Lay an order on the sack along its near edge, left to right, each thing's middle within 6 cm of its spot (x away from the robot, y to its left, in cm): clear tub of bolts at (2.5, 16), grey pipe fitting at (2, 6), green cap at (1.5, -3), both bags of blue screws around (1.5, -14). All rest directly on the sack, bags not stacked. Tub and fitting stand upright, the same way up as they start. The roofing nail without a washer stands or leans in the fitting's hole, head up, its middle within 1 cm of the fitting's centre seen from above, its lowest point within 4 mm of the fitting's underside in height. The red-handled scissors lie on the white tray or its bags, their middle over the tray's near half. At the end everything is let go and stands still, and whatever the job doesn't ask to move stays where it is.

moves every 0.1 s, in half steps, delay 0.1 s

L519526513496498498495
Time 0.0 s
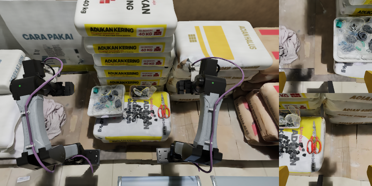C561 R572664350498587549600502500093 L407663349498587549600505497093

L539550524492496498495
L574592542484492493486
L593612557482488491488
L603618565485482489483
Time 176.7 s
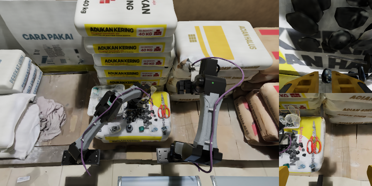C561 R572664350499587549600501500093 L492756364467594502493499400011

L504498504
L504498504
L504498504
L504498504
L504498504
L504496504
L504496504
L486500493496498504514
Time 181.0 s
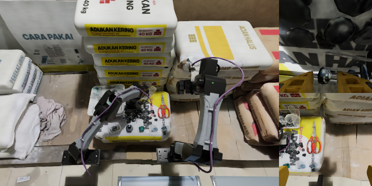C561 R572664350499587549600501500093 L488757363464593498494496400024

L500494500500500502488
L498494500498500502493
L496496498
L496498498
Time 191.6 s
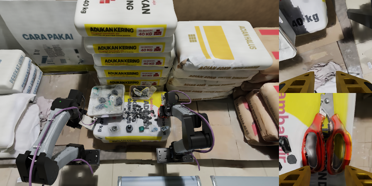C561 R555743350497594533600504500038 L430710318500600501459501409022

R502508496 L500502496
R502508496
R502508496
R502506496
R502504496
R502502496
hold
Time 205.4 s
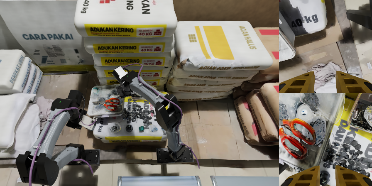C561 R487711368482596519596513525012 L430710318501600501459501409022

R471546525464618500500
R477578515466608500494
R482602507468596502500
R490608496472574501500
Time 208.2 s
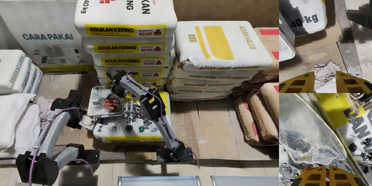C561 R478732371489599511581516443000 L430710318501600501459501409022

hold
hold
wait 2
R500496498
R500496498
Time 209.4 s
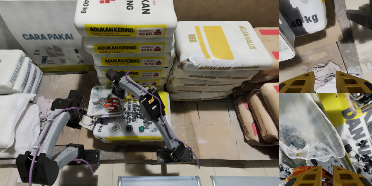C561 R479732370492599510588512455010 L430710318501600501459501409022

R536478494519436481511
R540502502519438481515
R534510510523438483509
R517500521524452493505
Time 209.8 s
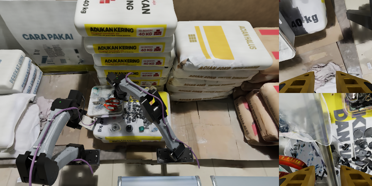C561 R484734367500600510598502482028 L430710318501600501459501409022

R505494530524468499500
R497484530520480503500
R493474528520486505500
R495474524518490505500
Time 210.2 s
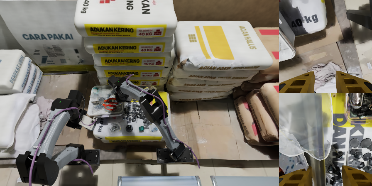C561 R486738368501599513600500496031 L430710318501600501459501409022

R497472520516494503500
R497470520514494503500
R497470520514494503500
R497470520514494503500
R497472520514496503500
R497470520514496503500
R497470520514496503500
R497470520514496503500
R497470520514496503500
R497470520514496503500
R497472518514496503500
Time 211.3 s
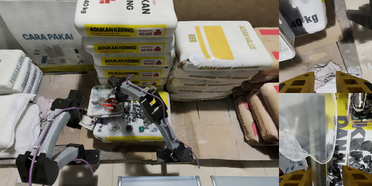C561 R486738369500599514600500498031 L430710318501600501459501409022

R497472516512496503500
R500476508508498502500
R502482502
R502484500
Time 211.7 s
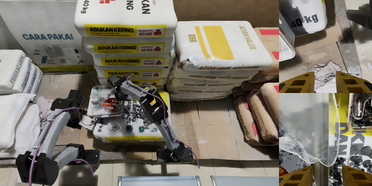C561 R485737371499598518600501499031 L430710318501600501459501409022

R504484498
R504484498
R504484498
R504484498
R502484498
R502486498
R502492500
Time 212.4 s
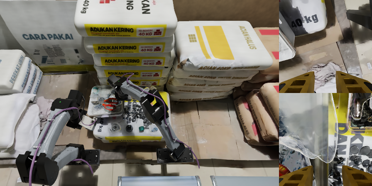C561 R485735371499598519600501499031 L430710318501600501459501409022

hold
R502500496
R502500498
R502500498500500500521
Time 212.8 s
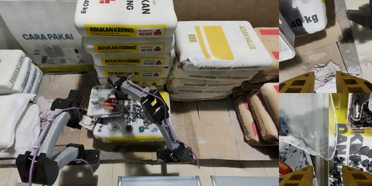C561 R485735371498598520600502500031 L430710318501600501459501409022

R502498500500500500521
R502508498498500498511
R504516496
R504522496496500496500
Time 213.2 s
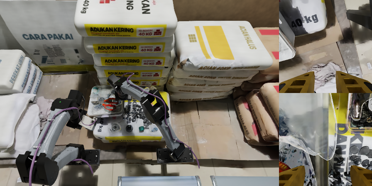C561 R485735371499598520600502500051 L430710318501600501459501409022

R506528494494500496500
R504530494494500494500
R506534494492500494500
R506538494492500494500
R506540492492500494500
R506540492492500494500
R506540492492500494500
R506540492492500494500
R506540492492500494500
R506538492492500494500
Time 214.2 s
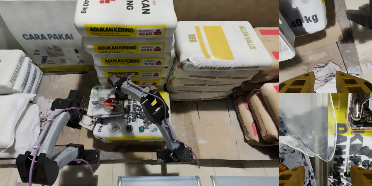C561 R485735371499598520600501500051 L430710318501600501459501409022

R506532492492500494500
R502528492492498496500
R500526490492498496500
R500524490492498498500
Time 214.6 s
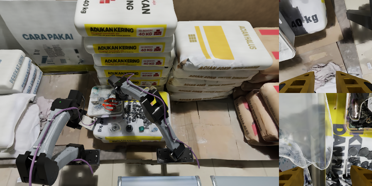C561 R486737371501598519600500499051 L430710318501600501459501409022

R500524490492498498500
R500524490492498498500
R500524490492498498500
R500524490492498498500
R503516484492498498500
R505510480490498498500
R507508474488498495500
R509504470486498497500
R510504466484498495500
R514504463482500495500
R514504463482498495500
R516504463482500495500
R516504463482500493500
R516504463482498493500
R516504463482500493500
R516504465482500495500
R514502467482500495500
R512502467484500495500
R510502466484498495500
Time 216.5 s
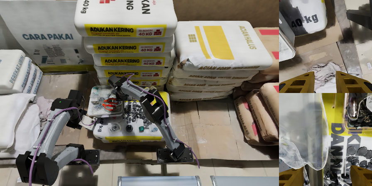C561 R487737371501598519600499499051 L430710318501600501459501409022

R510502468484498495500
R511502471484500497500
R509502470486500497500
R507502470486500497500
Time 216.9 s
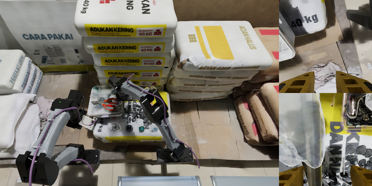C561 R487737370502598518600498499051 L430710318501600501459501409022

R505502470486498497500
R507502472486500497500
R507502472486500497500
R507502472486500497500
R507502472486500497500
R507502472486500497500
R507502476488500497500
R503500484492500500500
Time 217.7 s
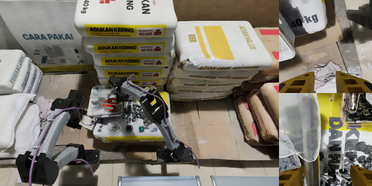C561 R488737368503599514600497500051 L430710318501600501459501409022

R500498494
hold
hold
hold
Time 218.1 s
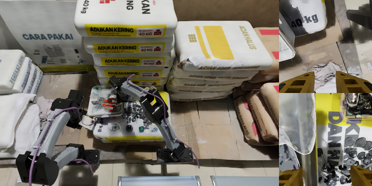C561 R488738367503599511600497500051 L430710318501600501459501409022

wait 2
R496468506506500504500
R492440510511500511500
R489410513517500517500
R485382517523500521500
R475380523529498529478
R467396526530498534478
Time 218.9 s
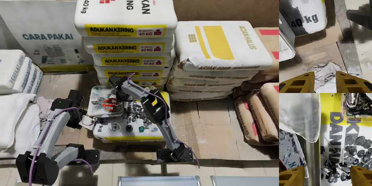C561 R488732367499599514600501500047 L430710318501600501459501409022

R460424532530496540468
R448444539532494544479
R440450545536492548480
R435442553539492552490
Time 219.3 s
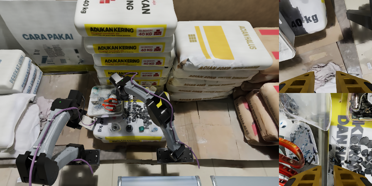C561 R485728367489598519599511501005 L430710318501600501459501409022

R437432555542492550500
R439424557542492548500
R449440554534494540500
R460458548526496531500
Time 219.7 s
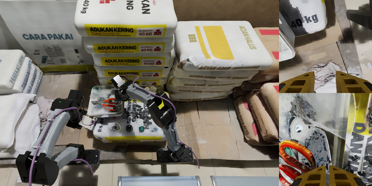C561 R481731369475593525597525506000 L430710318501600501459501409022

R470458541523498525500
R476456537521500521500
R480458533519500517500
R480456531519500517500
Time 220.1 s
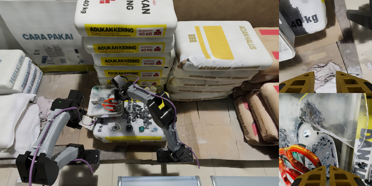C561 R479731371470591528595529508000 L430710318501600501459501409022

R482456531519500515500
R483456529519500515500
R485458529517500515500
R485458529517500515500
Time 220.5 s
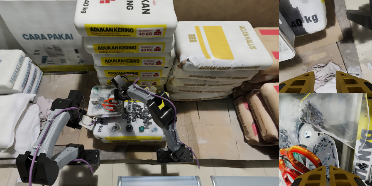C561 R478731371469591528595530508000 L430710318501600501459501409022

R485458529517500515500
R485458529517500515500
R485456529517500515500
R485458527517500513500
R487460521515500513500
R487460517513500511500
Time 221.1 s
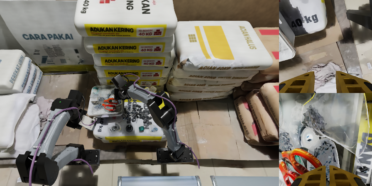C561 R478731372468590530595531508000 L430710318501600501459501409022

R487462517513500511500
R487460517513500511500
R487460517513500511500
R487460517513500511500
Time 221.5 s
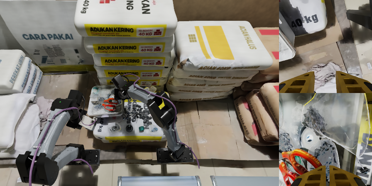C561 R478731372467590530594532509000 L430710318501600501459501409022

R489460515511500511500
R489460515511500511500
R489460515512500509500
R489462515512500509500
R489460515512500509500
R489460515512500509500
R489460515512500509500
R485486519512500509500
R481512525510500506500
R481522527508500506500
R483534523506500504500
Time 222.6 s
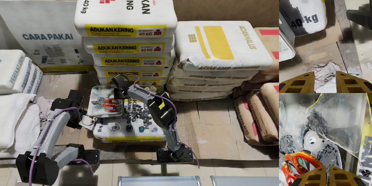C561 R477730374465588532594533510000 L430710318501600501459501409022

R487546517
R491556512498500498500
R498556508
R500556504496500496500
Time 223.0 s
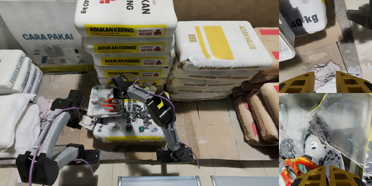C561 R475733375465588533593534510000 L430710318501600501459501409022

R500552502496500496500
R502554500494500494500
R502548500494500494500
R502540502
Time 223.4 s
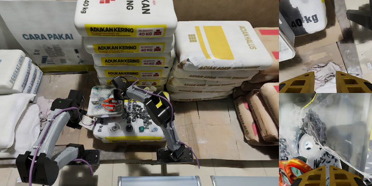C561 R476737375466589531594533509000 L430710318501600501459501409022

R500530504
R500530504
R500530504
R500530504
R500530504
R500530504
R500528504
R502526500
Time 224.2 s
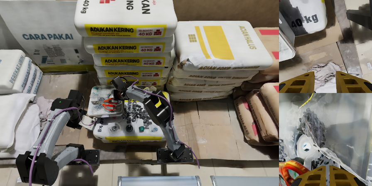C561 R475738375466589531594533510000 L430710318501600501459501409022

R506524496
R510524493496502496500
R510522493496502496500
R510524493496502496500
R510524493494500496500
R510524491494500496500
R510524491494502496500
R510524493496502494500
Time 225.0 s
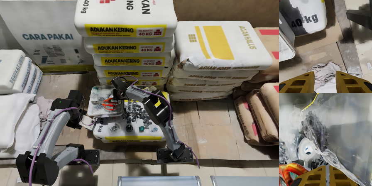C561 R474738376465588532594533510000 L430710318501600501459501409022

R510524493496502494500
R510524491494502496500
R510522491494500496500
R510522491494500496500
R510524491494502496500
R510522493496502494500
R510524491494502494500
R515524481490500494500
R520526469484498491500
R526528459483498489500
R530530453479498487500
R535530450477498487500
R537530444475498485500
R539530442475498485500
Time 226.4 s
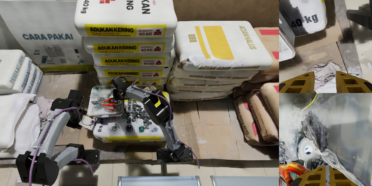C561 R474739376465588531594534510000 L430710318501600501459501409022

R541530438475498483500
R539530438475498483500
R539530438475498483500
R539530440475498483500
R539530440475498483500
R539530440475498483500
R539530440475498483500
R541530440475498483500
R539530440475498483500
R539528440475498483500
R541524438475498483500
R541524436473498483500
R543522432473496483500
R545520432473496481500
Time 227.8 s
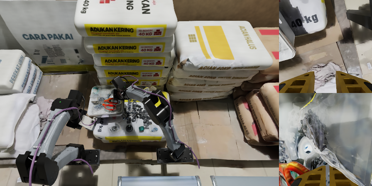C561 R475739376464588530593534510000 L430710318501600501459501409022

R546520430471496481500
R548520430471498481500
R548518430471498479500
R547520432473498479500
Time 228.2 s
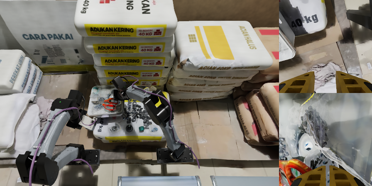C561 R475738374464589528593535510000 L430710318501600501459501409022

R547520434475498479500
R547520438475498479500
R547520438475498479500
R547520438475498479500
R547520438477500479500
R547520440477500479500
R547520440477500479500
R551518438475500477500
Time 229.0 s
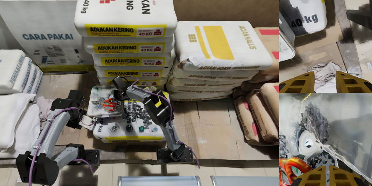C561 R475739374463589527593536510000 L430710318501600501459501409022

R551518434475498477500
R553518433473498477500
R556516431473498475500
R558516431473500475500
R560516431473500473500
R560516431473500475500
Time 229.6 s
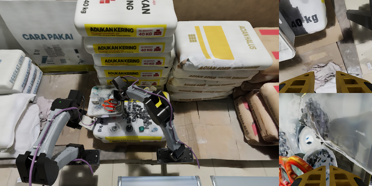C561 R475738372463590525593536510000 L430710318501600501459501409022

R557516433475500475500
R555518437475500475500
R553518443477500475500
R551518444479500477500
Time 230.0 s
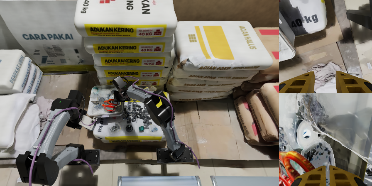C561 R476738371464591522593535509000 L430710318501600501459501409022

R551518444479500477500
R551518444479500477500
R549518446479500477500
R549518446479500477500
R549518446479500477500
R538506460485500483500
R527494473491500490500
R515480485498500496500
R504466496504500502500
R500440502510500506500
R496414508513500511500
R494374510521500517500
R491336512529500523500
R502348502523488511514
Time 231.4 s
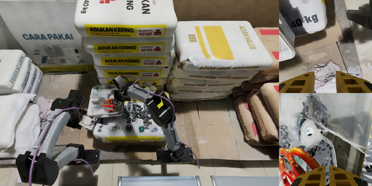C561 R476733370462590523593536510000 L430710318501600501459501409022

R517382489516476497508
R538416470511458475513
R552432457510446460506
R567426443518432459515
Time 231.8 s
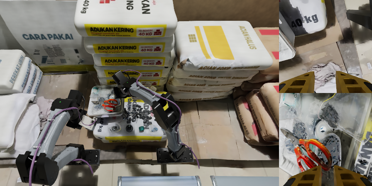C561 R477721370461589525591535521010 L430710318501600501459501409022

R575418436528420463510
R584412426535412476514
R590416418541408486509
R573430432536420494509
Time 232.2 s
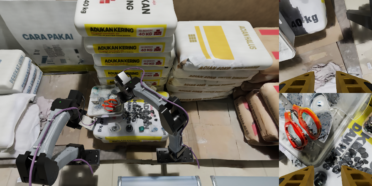C561 R487713361469593517579516559031 L430710318501600501459501409022

R557442451532434498505
R527456479522456501500
R511468489514472503500
R502472496510486504500
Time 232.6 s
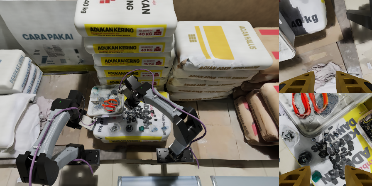C561 R494708354467593518558505581038 L430710318501600501459501409022

R500472496508492506500
R500472496506496506500
R500472496506498508500
R502472496506500508500
